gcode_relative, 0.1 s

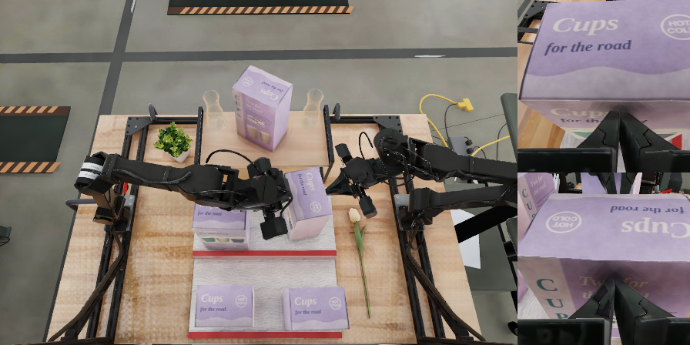R -6 -156 252, -24 86 -44, 96 26 -1, 0. L -23 -51 252, 22 -70 -67, -97 -22 -8, 0. Camera -303 11 1023, 42 1 -91, 0 -100 -1

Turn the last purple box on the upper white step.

T1 G91 G1 X2.3 Y1.9 Z0.9 A0.0 B0.3 C0.3 S0.0
T2 G91 G1 X-5.8 Y-1.7 Z0.5 A-0.3 B-0.5 C0.7 S0.0
